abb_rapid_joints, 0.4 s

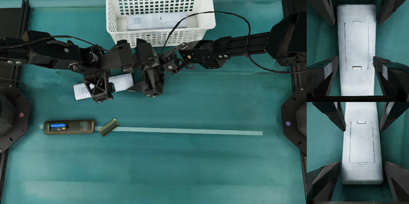R joints -22 35 14 -70 -32 47, 121 85 16, -19 83 -53, 98 22 -1, 49. L joints 19 3 40 -2 31 8, 109 136 37, 7 -26 -96, -97 -23 0, 39. Camera -164 3 809, 26 0 -96, 1 -100 0
T_ROB_R: MoveAbsJ [-22.2,34.9,14.1,-70.3,-31.9,46.7], vmax, fine, tool0;
T_ROB_R: g_MoveTo 49.0;
T_ROB_L: MoveAbsJ [19.3,3.0,40.3,-2.5,30.9,7.5], vmax, fine, tool0;
T_ROB_L: g_MoveTo 39.2;

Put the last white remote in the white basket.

T_ROB_R: g_MoveTo 32.5;
T_ROB_L: MoveAbsJ [19.3,2.2,40.4,-2.5,30.8,7.4], vmax, fine, tool0;
T_ROB_L: g_MoveTo 40.1;
